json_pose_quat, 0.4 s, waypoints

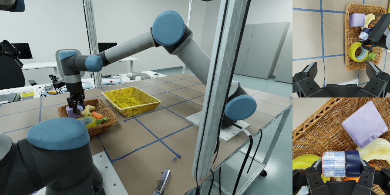R 437 279 91, 1 0 -100, 81 -58 1, 59. L 406 501 327, 0 -36 -93, 1 -93 36, 85. Camera -343 355 440, 77 -52 -38, -56 -83 0
{"right": {"position": [0.437, 0.279, 0.091], "rotation": [0.003, 0.889, 0.459, 0.001], "gripper": 0.059}, "left": {"position": [0.406, 0.501, 0.327], "rotation": [0.185, 0.983, 0.007, 0.000], "gripper": 0.085}}

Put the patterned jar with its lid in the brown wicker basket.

{"right": {"position": [0.427, 0.309, 0.076], "rotation": [0.005, 0.866, 0.499, -0.002], "gripper": 0.019}, "left": {"rotation": [0.185, 0.983, 0.005, 0.000]}}
